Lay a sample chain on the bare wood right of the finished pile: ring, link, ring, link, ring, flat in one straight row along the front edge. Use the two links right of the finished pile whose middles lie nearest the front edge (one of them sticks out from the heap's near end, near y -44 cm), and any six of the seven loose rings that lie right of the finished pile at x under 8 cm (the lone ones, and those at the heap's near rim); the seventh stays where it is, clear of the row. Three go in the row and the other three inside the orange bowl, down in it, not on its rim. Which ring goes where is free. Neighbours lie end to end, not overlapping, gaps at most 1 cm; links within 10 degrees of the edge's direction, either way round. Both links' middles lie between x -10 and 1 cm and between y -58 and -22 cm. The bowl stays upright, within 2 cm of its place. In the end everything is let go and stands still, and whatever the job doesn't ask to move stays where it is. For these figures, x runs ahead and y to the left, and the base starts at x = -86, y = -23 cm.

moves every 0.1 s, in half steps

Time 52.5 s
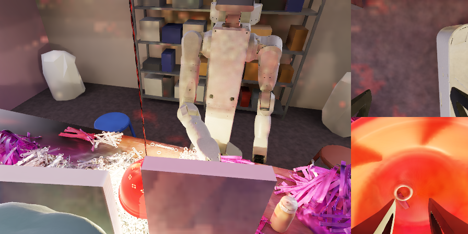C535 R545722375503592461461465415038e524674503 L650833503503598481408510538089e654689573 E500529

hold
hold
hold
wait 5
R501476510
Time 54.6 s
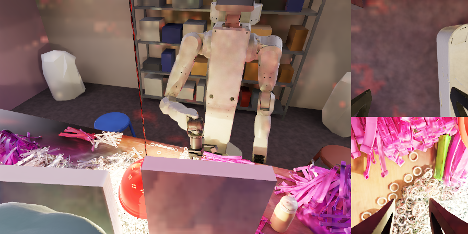C535 R526709438506593465469468410039e493690555 L650833503503598481408510538089e654689573 E500529

R392566639519472507500e391470629
R386568626519466507500e386454612
R376566619519464509500e384442602
R366572621524460510500e382430598
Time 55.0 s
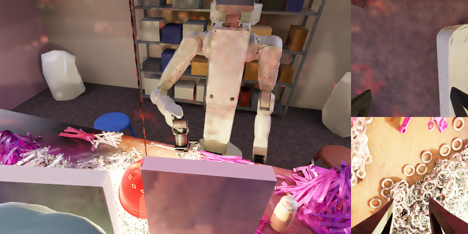C535 R508719457508597475487477404039e476684573 L650833503503598481408510538089e654689573 E500529

R362578627526458509500e383420594
R358582630527456509500e388412588
R352588632528454511500e394406580
R363584624528456511500e407410566
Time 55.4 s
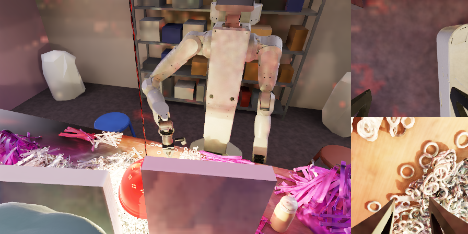C535 R489730475508599490511489401039e460672585 L650833503503598481408510538089e654689573 E500529

R375580615526458509500e423420551
R409570580517470508500e453450532
R447560546510486507500
R492550515504496505500
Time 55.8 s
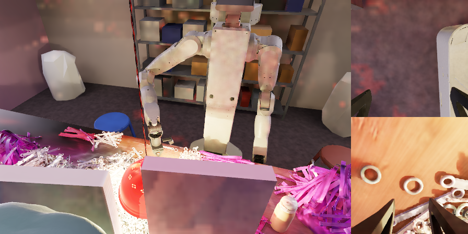C535 R473743488503600501528500404039e452663592 L650833503503598481408510538089e654689573 E500529

R507544504
R503526497
R497510497
R496502495
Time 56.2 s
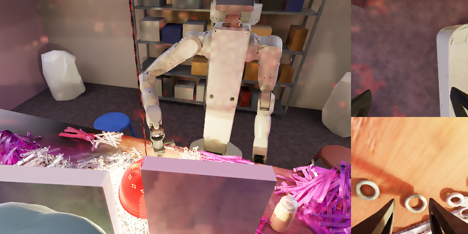C535 R475747489503600502528501404039e454665591 L650833503503598481408510538089e654689573 E500529

R496500495
R497500497
hold
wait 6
R499512498499500502500
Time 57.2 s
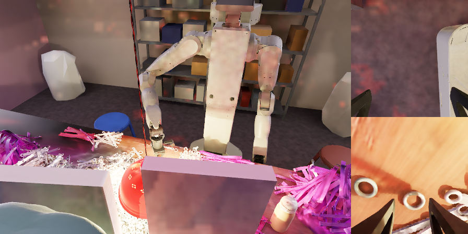C535 R474747489502600501528500404039e454665591 L650833503503598481408510538089e654689573 E500529

R499522496497500505500
R499522498
R507520502
R504512501500500500474
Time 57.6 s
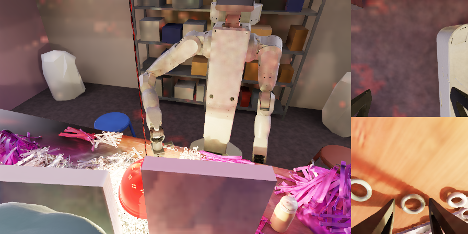C535 R473750488500600500529500404034e455666591 L650833503503598481408510538089e654689573 E500529

R502506499500500500474
R503504497498500501486
R503504497498500499488
R503504495498500499488
R503504495498502499488
R503488497
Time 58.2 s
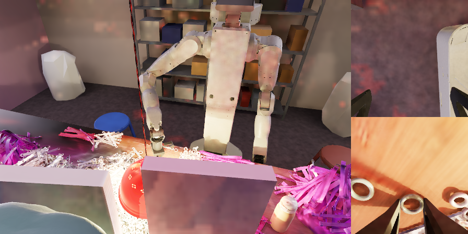C535 R473750488500600501529501404026e455666591 L650833503503598481408510538089e654689573 E500529

R503470497
R504458501
R497452503
R498476509
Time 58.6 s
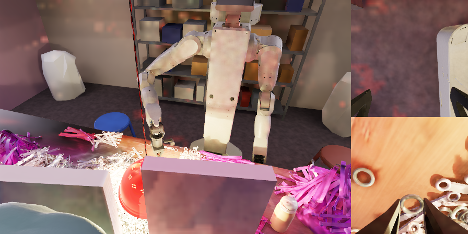C535 R473742486500600498528498404026e453664591 L650833503503598481408510538089e654689573 E500529

R501494510
R503504510
R503506510
R504504507
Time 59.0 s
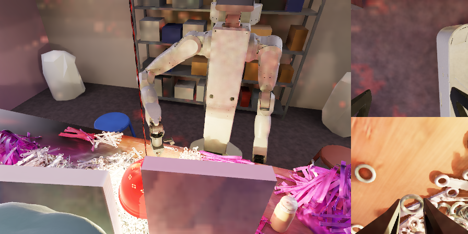C535 R473741486500600498528498404026e452664591 L650833503503598481408510538089e654689573 E500529

R502502508
R502504506
R501504504
hold
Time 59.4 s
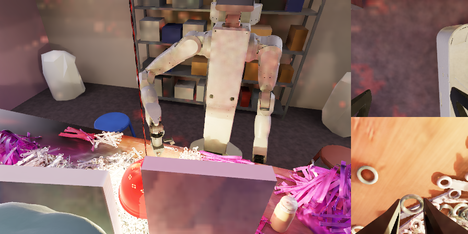C535 R473742487500600499528499404026e452664592 L650833503503598481408510538089e654689573 E500529

hold
R517486487496508499490
R532470474491514496490
R562448449483524492490
R578434432481532491490
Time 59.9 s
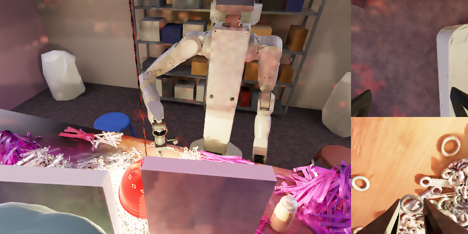C535 R480735482502600493514493401026e456667590 L650833503503598481408510538089e654689573 E500529

R597430416478534490490
R604430404476532490490
R607438401479530491490
R609442400481528491490e557554417
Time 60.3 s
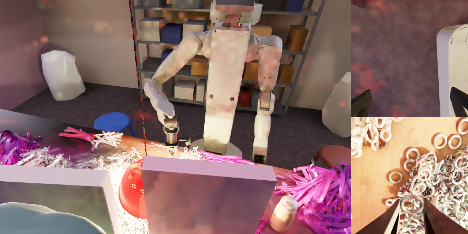C535 R500723466504598480490480402026e467678580 L650833503503598481408510538089e654689573 E500529

R608442396479526491490e555546407
R598438393479526493490
R590440385481526493490
R593446380483522492490
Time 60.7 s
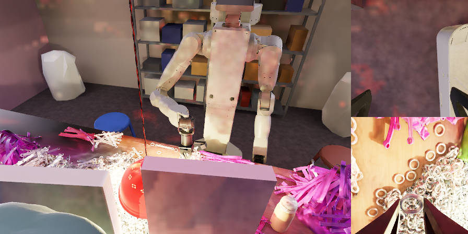C535 R519713447504595468471470409026e479685563 L650833503503598481408510538089e654689573 E500529

R582456372486518494490
R572458365488516495490
R552464356491512498490e598510376
R540468349491508498490e598500376
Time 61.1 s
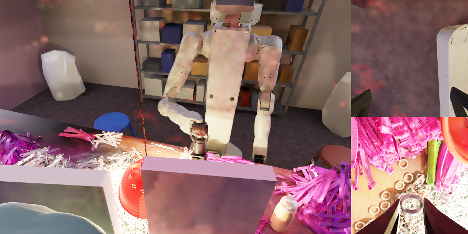C535 R531707423503593462462466414026e495688541 L650833503503598481408510538089e654689573 E500529

R532476341493504498490e594484371
R529484334e586468363
R525490341e577460370
R518498353
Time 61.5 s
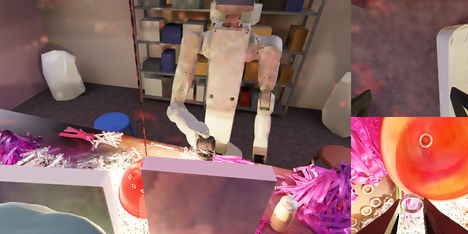C535 R535707395502592461460465415026e509683520 L650833503503598481408510538089e654689573 E500529

R516522396
R511540430
R506562457
R504570463
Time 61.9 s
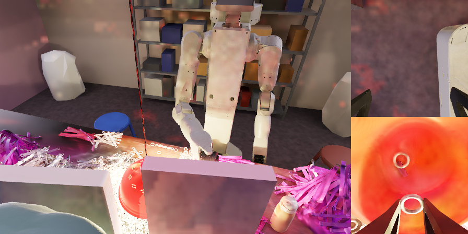C535 R536716381502592460460464415026e517678509 L650833503503598481408510538089e654689573 E500529

R504558472
R508544477
R508516483500498500515
R503498489498498501515e495494489
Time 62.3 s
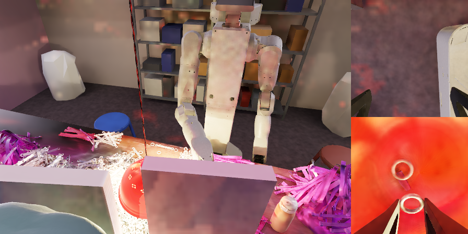C535 R537725379503592462460466415033e521677507 L650833503503598481408510538089e654689573 E500529

R500492492498498501512e490496495
R496494493
R493498496
R495498495
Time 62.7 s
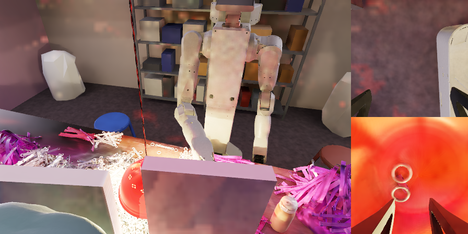C535 R538724378503592461461465415039e520676506 L650833503503598481408510538089e654689573 E500529

R495498497
R497500497
hold
hold
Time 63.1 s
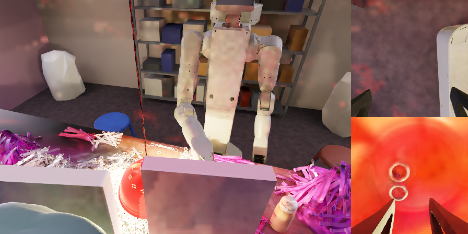C535 R537723378503592461461465415039e520676506 L650833503503598481408510538089e654689573 E500529

hold
hold
R499478511
R498452521
R493420550
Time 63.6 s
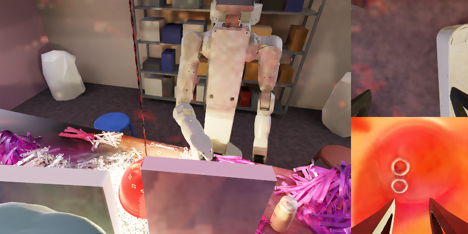C535 R537716380503592461461465415039e516677509 L650833503503598481408510538089e654689573 E500529

R491404571
R488436610
R481476637
R477516659
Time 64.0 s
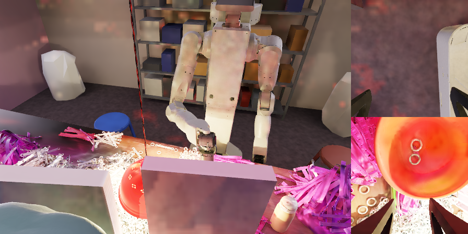C535 R535701400503591459461463416039e506683522 L650833503503598481408510538089e654689573 E500529

R478532664e463554641
R468532657504496501500e466544643
R463530660506492500500e459532647
R440534661507484502500e433516652
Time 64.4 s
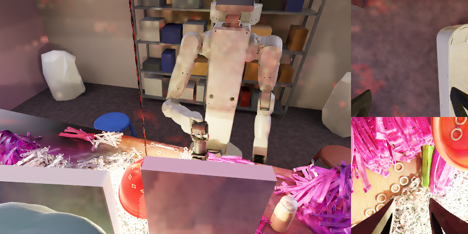C535 R530705427504592461464465414039e497690546 L650833503503598481408510538089e654689573 E500529

R414540658510480505500e413498654
R395548649512474507500e394478645
R388548638512468507500e385460635
R376548627515464508500e380444626
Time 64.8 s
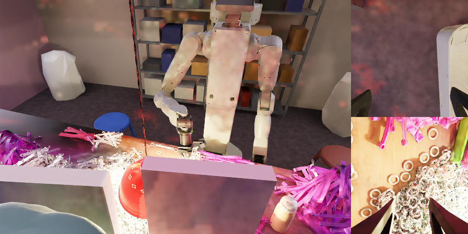C535 R513712449507594467478470407039e482687568 L650833503503598481408510538089e654689573 E500529

R361548625515462508500e376428621
R351552628517458510500e374414621
R347556633517456510500e376400621
R345558636519454509500e381390615
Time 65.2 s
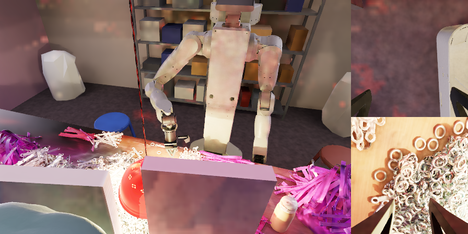C535 R494718465509596474498475403039e466676583 L650833503503598481408510538089e654689573 E500529

R381544607514466506500e411412588
R377546608514466506500e415404581
R412536579512476507500e441430554
R413538581514474506500e445428547
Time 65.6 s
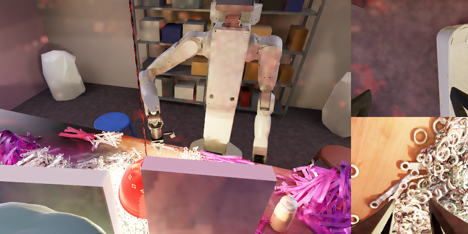C535 R474724480509598482517481403039e452662596 L650833503503598481408510538089e654689573 E500529

R446526553509482502500
R429532566512480505500
R410546580514466506500
R389560598519456509500
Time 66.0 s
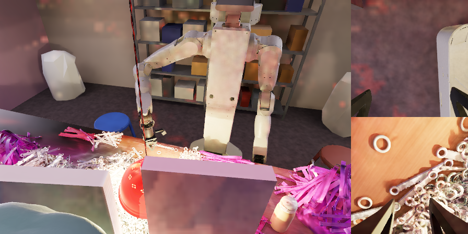C535 R460731492510599491538488408039e445651601 L650833503503598481408510538089e654689573 E500529

R393562591520458511500
R413556573517460510500
R451552545510474507500
R474548524504488507500
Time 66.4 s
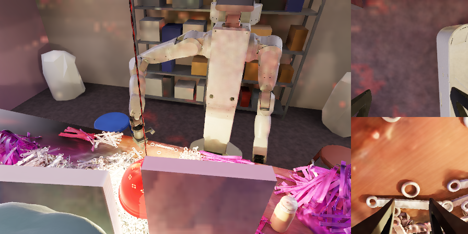C535 R444741504503600502558500419039e440642602 L650833503503598481408510538089e654689573 E500529

R493544506
R504540501498498501500
R506526498
R504512501
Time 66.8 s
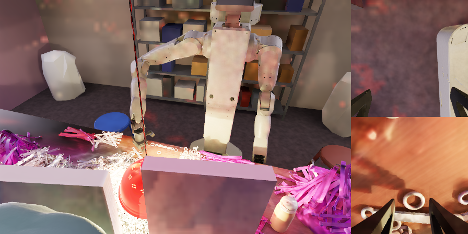C535 R444747505502600501559500419039e442646602 L650833503503598481408510538089e654689573 E500529

R502504499
hold
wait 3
R499512498499500502500
R501520496
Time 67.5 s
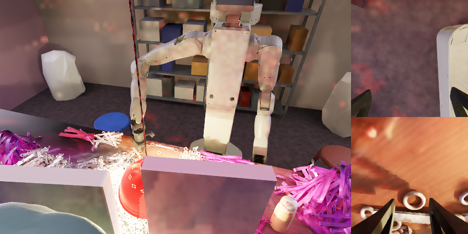C535 R443748504500600501560500420039e442646602 L650833503503598481408510538089e654689573 E500529

R503522495
R506520498498502501500
R502510499498502501474
R500504500500502500474
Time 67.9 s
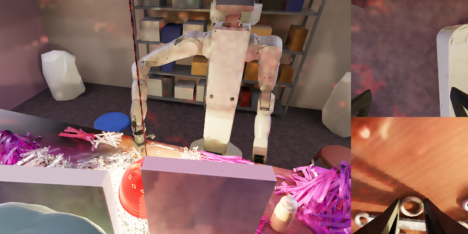C535 R443750504500600500560500420028e443648602 L650833503503598481408510538089e654689573 E500529

R502504499500502500485
R502504499500500500488
R502504499500500500488
R502504499500502500488
R502488501
R502470501
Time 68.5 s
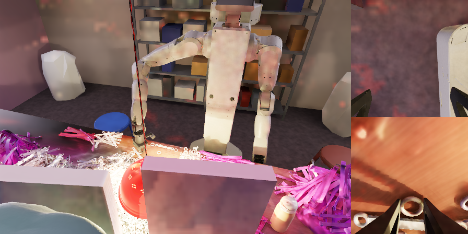C535 R444749504500600500559500419026e443648602 L650833503503598481408510538089e654689573 E500529

R503458503
R492452502
R495472504
R499492504
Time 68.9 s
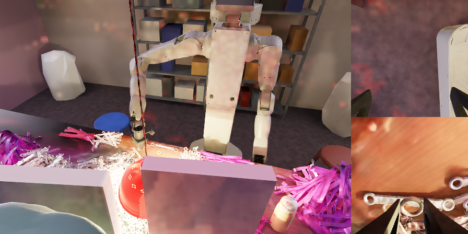C535 R443741503500600499559499419026e440643603 L650833503503598481408510538089e654689573 E500529

R502502506
R504506507
R502504506
R501502504
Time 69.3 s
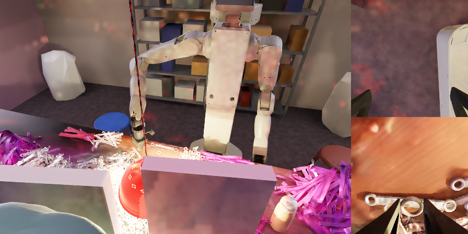C535 R443742503500600500559500419026e440642603 L650833503503598481408510538089e654689573 E500529

hold
hold
hold
R514490490495508497490
R527478480493518496490
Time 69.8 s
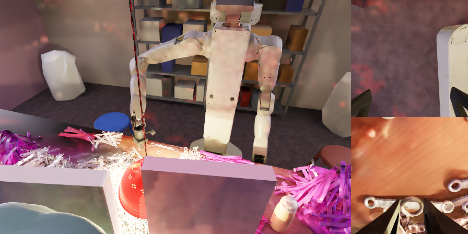C535 R445740503501600498556498417026e440643603 L650833503503598481408510538089e654689573 E500529

R550458463490532493490
R567446450485540490490
R591444434482542488490
R605448430484544488490
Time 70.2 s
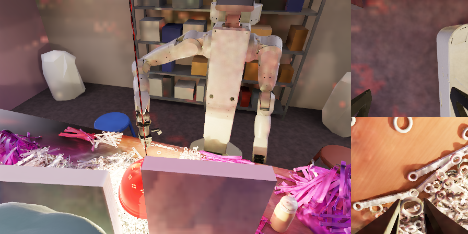C535 R457729493503599489529488405026e445649603 L650833503503598481408510538089e654689573 E500529

R618456416484538488490
R618458404484530488490
R613460399485528492490
R610458396483528492490
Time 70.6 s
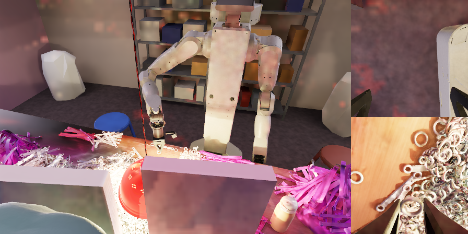C535 R480723478506598480505480402026e456666595 L650833503503598481408510538089e654689573 E500529

R610458398483526492490e560578418
R611460402485526492490e560570412
R609458400486526494490
R610454398486528494490
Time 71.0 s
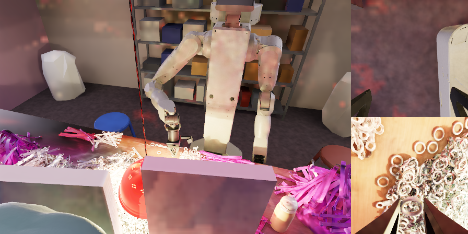C535 R502716461505596472486473405026e469679579 L650833503503598481408510538089e654689573 E500529

R608456396486526494490
R607460393487524491490
R594464384488522493490
R588464377490520495490
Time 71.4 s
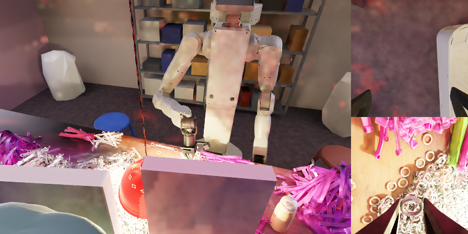C535 R522710442504594465469468411026e484687559 L650833503503598481408510538089e654689573 E500529

R572464367491516496490
R564468361493512496490
R546474356493508498490e589496375
R536476350496506499490e591486374
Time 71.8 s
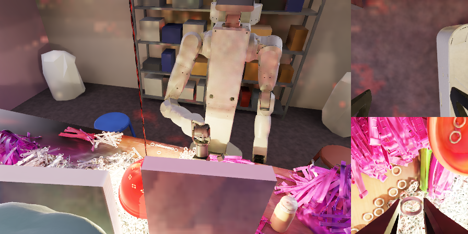C535 R533706417503592462461466414026e499687535 L650833503503598481408510538089e654689573 E500529

R531478346e586472371
R532480341e579456367
R529488352
R521500369
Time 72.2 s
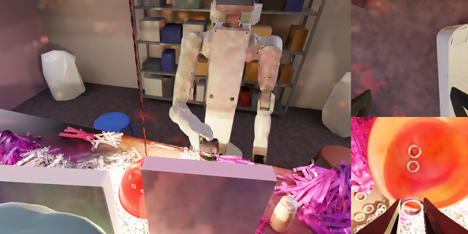C535 R538705389503592461461465415026e513680514 L650833503503598481408510538089e654689573 E500529

R515526406
R510546435
R508562456
R507568465
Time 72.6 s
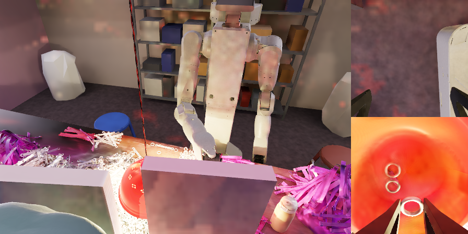C535 R539715376502592461460465415026e520675504 L650833503503598481408510538089e654689573 E500529

R507558473
R506544477e505486480
R504518484498498501514e494490485
R495498489499498502514
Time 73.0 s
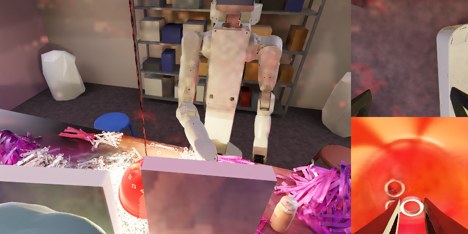C535 R542723374504592462461466414033e522673502 L650833503503598481408510538089e654689573 E500529

R490496493498500501512
R490498495
R495498495
R495500495
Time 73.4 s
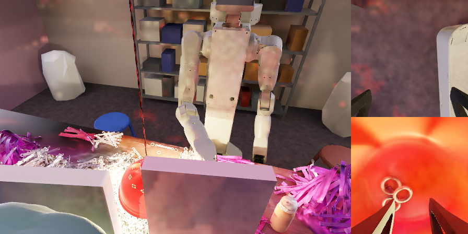C535 R541722373503592461461466415039e522673502 L650833503503598481408510538089e654689573 E500529

R497500497
R497500497
hold
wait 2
R498478509
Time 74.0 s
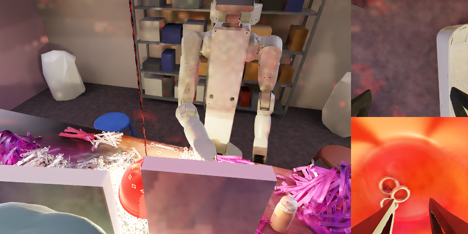C535 R540722373504592461461465415039e521673502 L650833503503598481408510538089e654689573 E500529

R497456520
R494424543
R492410565
R485438602500502500493
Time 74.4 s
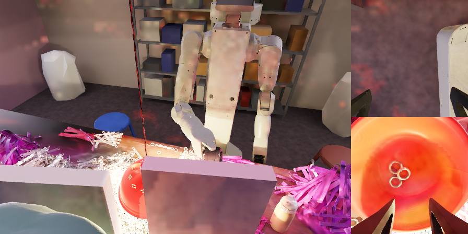C535 R539704382504591460461464415038e514676508 L650833503503598481408510538089e654689573 E500529

R478474627501502502493
R473512647502502501495
R475530653
R470530650e466552635
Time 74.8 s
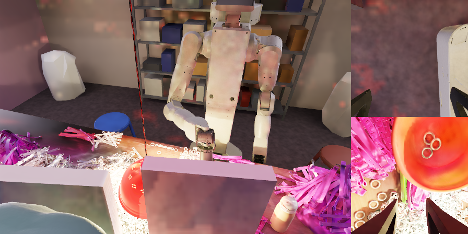C535 R534703408503591460461464415032e502685528 L650833503503598481408510538089e654689573 E500529

R468528649e476546636
R458528645505504496500e478538640
R445532655507506496500e470528650
R419542652510512497500e467520653
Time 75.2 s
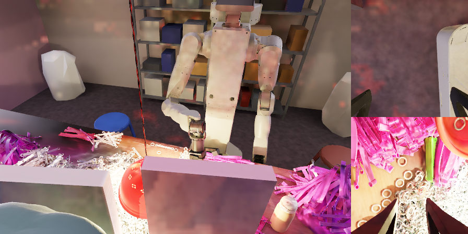C535 R526706430503592461457466416032e498691550 L650833503503598481408510538089e654689573 E500529

R403544648510514497500e467510655
R392548639512516497500e471502646
R382552632513518494500e473496639
R373554624515520494500e474490628
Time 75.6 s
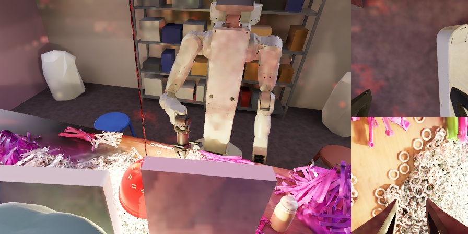C535 R507712450502594466448472420032e493691571 L650833503503598481408510538089e654689573 E500529

R369554617515520494500e475484615
R375552609515518494500e477482602
R387550599515518494500
R397548592513516494500
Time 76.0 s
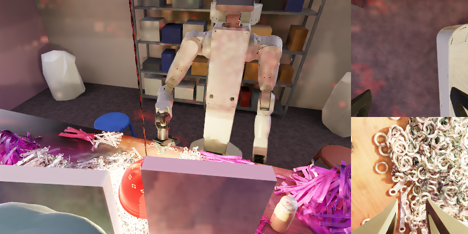C535 R481719469501596473436480426032e488688589 L650833503503598481408510538089e654689573 E500529

R398548587513516494500
R399550589514518492500
R396552588514518492500
R399556583515522494500e475478543
